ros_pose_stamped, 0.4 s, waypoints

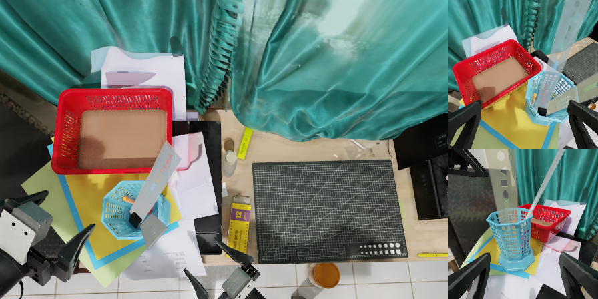R 277 223 155, 71 70 -2, 70 -71 -6, 70. L 354 444 248, 70 -47 -54, -56 -83 -2, 90. Camera 318 216 768, 26 -5 -96, -2 -100 5
right_pose: {position: {x: 0.2771, y: 0.2232, z: 0.1552}, orientation: {x: -0.668, y: -0.251, z: -0.640, w: 0.285}}
right_gripper: {position: 0.0705}
left_pose: {position: {x: 0.3543, y: 0.4437, z: 0.2476}, orientation: {x: 0.836, y: -0.262, z: 0.463, w: 0.134}}
left_gripper: {position: 0.0896}

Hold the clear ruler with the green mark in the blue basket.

right_pose: {position: {x: 0.2869, y: 0.2676, z: 0.1829}, orientation: {x: -0.604, y: -0.249, z: -0.684, w: 0.325}}
right_gripper: {position: 0.0696}
left_pose: {position: {x: 0.3566, y: 0.4376, z: 0.2524}, orientation: {x: 0.826, y: -0.261, z: 0.476, w: 0.154}}
